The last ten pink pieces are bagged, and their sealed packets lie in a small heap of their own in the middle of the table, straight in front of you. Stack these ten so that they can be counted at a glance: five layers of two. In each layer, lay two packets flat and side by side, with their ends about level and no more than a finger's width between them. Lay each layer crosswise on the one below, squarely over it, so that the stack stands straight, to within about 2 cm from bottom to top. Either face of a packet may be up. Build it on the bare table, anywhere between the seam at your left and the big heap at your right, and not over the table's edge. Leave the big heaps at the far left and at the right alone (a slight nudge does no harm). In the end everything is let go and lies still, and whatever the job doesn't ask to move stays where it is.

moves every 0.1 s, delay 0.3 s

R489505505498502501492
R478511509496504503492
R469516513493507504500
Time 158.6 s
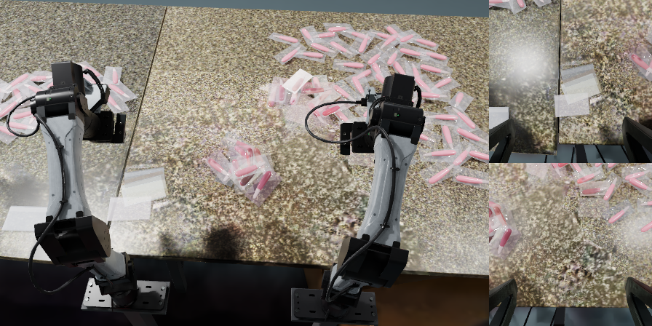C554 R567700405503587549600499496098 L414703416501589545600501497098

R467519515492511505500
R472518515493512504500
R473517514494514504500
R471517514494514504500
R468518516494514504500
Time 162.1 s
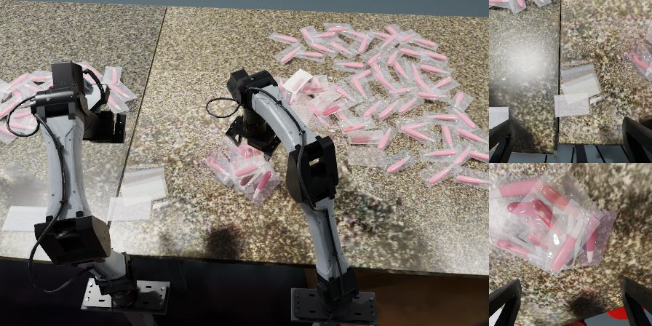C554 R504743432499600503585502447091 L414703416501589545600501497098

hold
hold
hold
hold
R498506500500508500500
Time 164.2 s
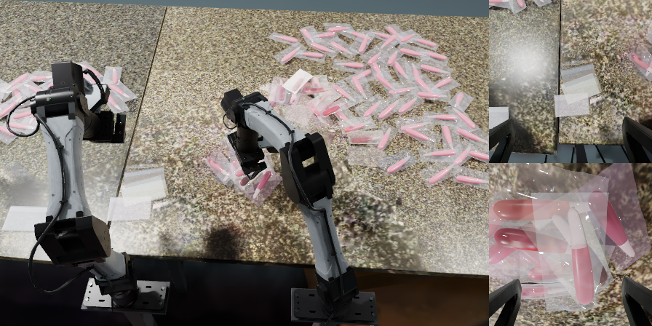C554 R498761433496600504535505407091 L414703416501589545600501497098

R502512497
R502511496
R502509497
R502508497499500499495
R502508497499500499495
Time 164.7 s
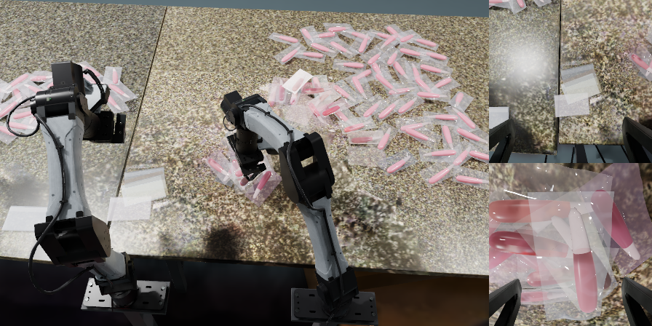C554 R498763433497600503535504406091 L414703416501589545600501497098

R502508497499500499490
R503508496499500499490
R503506496499500499490
R502503497499500499490
R501500500500500500490
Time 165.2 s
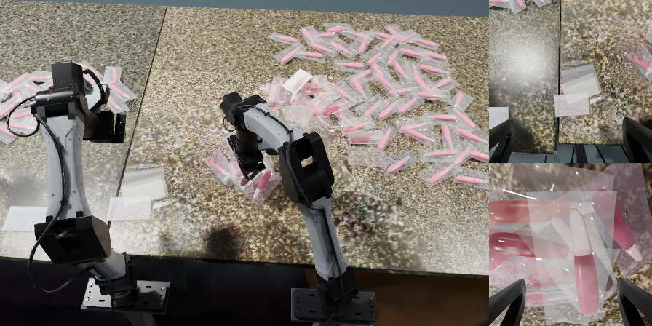C554 R498764433497600503535504406080 L414703416501589545600501497098

R501500500500500500490
R500496501500500500490
R500492502500500500490
R501479502500500500490
R500467503501500501490
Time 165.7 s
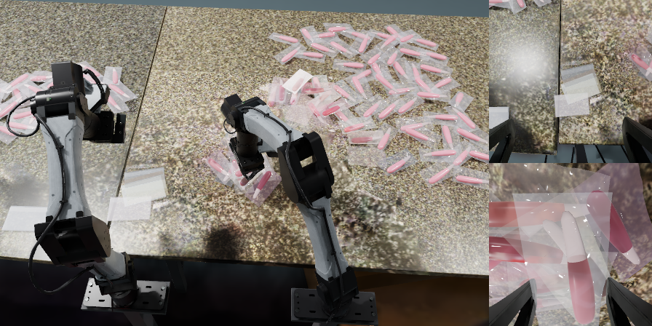C554 R499765433497600502535503406061 L414703416501589545600501497098

R503457507503500502490
R507453508504500502495
R505464509504500502495
R503475510505499503495
R504484508504499502505
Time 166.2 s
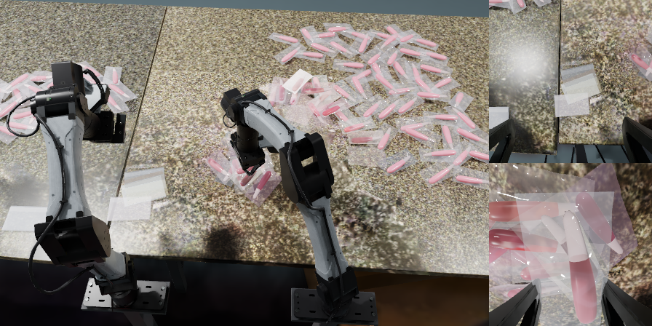C554 R500758431499600499535499406055 L414703416501589545600501497098

R504486506503499502500
R504486506503500502500
R504486506503500502500
R503487505503500501500
R501490503
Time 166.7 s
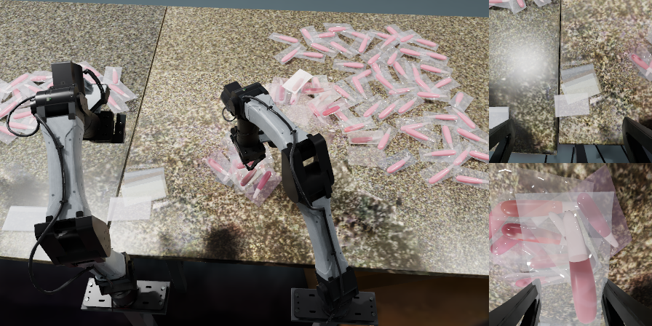C554 R500754432498600500535501406055 L414703416501589545600501497098

R500492501
R500494500
R500494500
R500495500
R500496501
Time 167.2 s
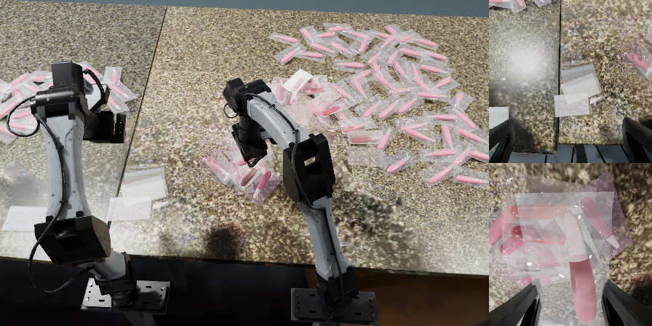C554 R500752433498600501535502406055 L414703416501589545600501497098

R500498500
hold
hold
hold
hold
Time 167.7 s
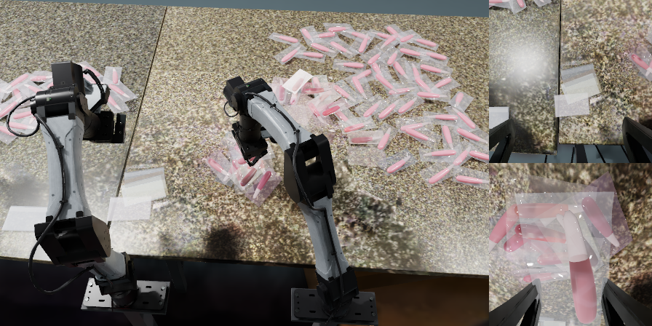C554 R500750433497600502535503406055 L414703416501589545600501497098

R513501501500492500500
R527501503500485499500
R538502502499479498500
R541505503498476498500
R540508502498472498500
R540509502498470498500
R539508501499470498500
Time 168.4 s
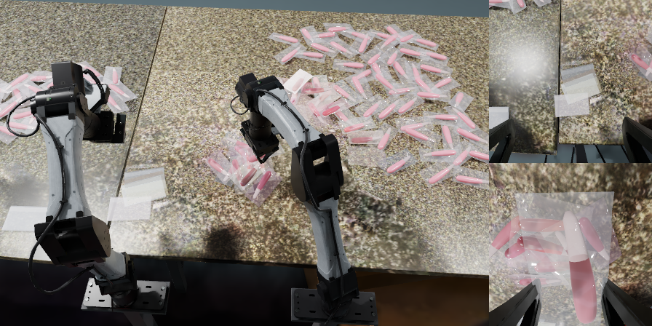C554 R509748434497600503546504411055 L414703416501589545600501497098

R539507501499470498500
R539507501499470498500
R540509502499469498500
R540511502499470497500
R539512501499470497500
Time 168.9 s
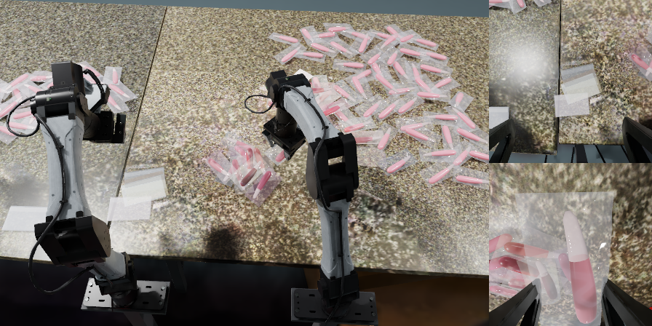C554 R527748436498600501573503432055 L414703416501589545600501497098

R539515501499470497500
R540516501499469497500
R539520500498469498500
R538523500498469498500
R533529499498469498500
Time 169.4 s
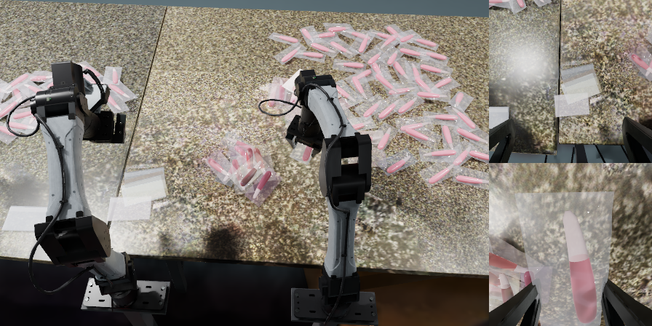C554 R542750438499600502590502457055 L414703416501589545600501497098

R529533498498469498500
R522539496497471498500
R516540495497475499500
R510537493496480499500
R505535492495487500500
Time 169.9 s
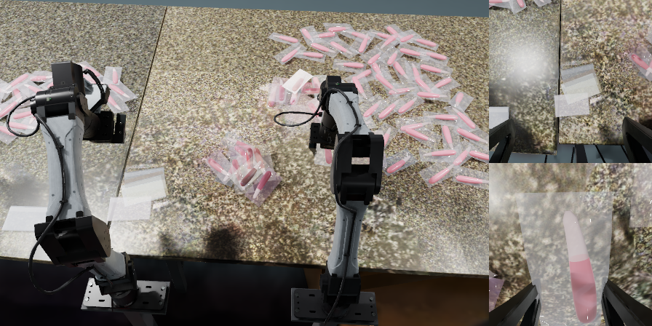C554 R556757440501600505599500490055 L414703416501589545600501497098

R503534493495492500500
R502534493495496500500
R502533491494498500500
R501533491493499501500
R501533491493500501500
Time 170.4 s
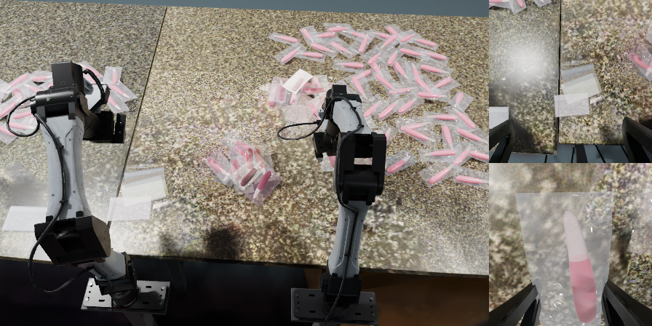C554 R560765441501600508600498509055 L414703416501589545600501497098

R501534491493500501500
R501533490493500501500
R500532490493500501500
R500532490493500501500
R500531490493500501500
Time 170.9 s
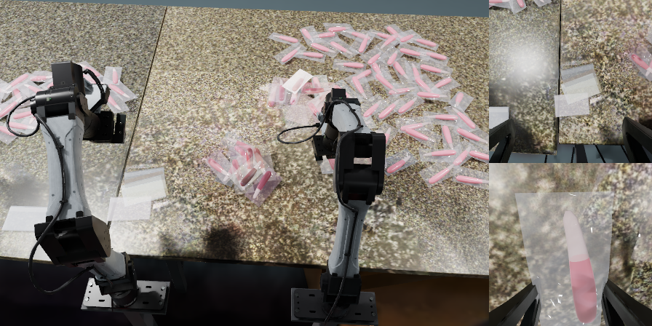C554 R560768441501600508599498510055 L414703416501589545600501497098

R500529490493500501500
R500526490493500501500
R500525490493500501500
R500526490493500501500
R501521491494500501500
